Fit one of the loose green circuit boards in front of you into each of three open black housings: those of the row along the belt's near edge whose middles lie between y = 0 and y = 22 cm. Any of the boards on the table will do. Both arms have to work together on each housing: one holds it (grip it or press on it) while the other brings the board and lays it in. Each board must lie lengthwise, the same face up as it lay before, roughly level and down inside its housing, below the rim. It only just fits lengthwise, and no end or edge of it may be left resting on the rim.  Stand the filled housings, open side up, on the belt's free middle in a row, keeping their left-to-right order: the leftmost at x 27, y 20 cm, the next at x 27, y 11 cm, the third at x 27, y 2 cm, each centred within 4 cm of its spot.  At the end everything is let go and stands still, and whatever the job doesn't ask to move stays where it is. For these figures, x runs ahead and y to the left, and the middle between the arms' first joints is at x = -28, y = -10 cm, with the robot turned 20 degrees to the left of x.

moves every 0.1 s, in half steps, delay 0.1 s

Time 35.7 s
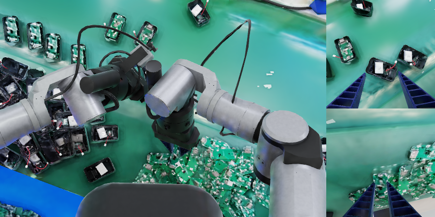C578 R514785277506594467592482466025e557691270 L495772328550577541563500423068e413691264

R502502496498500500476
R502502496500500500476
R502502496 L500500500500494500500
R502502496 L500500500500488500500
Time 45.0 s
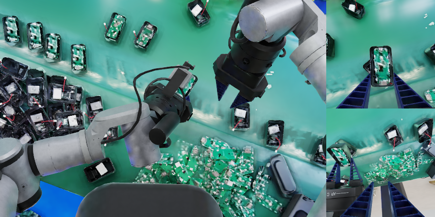C578 R542743302484594470582496443030e584666272 L516770318535577553583501445042e433704259

Re502482504 L494500561500496498490
R504498502 L488498577500494500490
L490498557
L492498555502496500490
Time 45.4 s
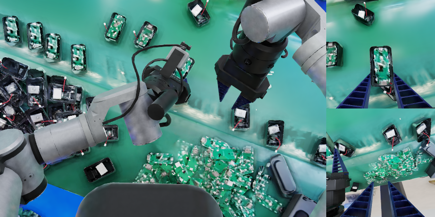C578 R542743302484594470582496443030e585665272 L515770329534577554585500447042e436701262

L491500565500496500490
L488500577500494500490
L490498557
Re500486504 L491524539
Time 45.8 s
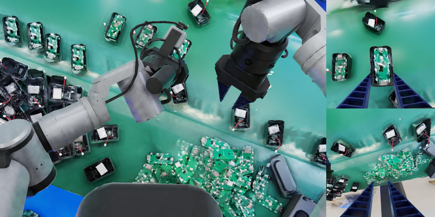C578 R542743302484594470582496443030e585664272 L513770341532577555586500449042e441698266

Re500484504 L495550536500498500490
L490552531
L491544517
L494544506
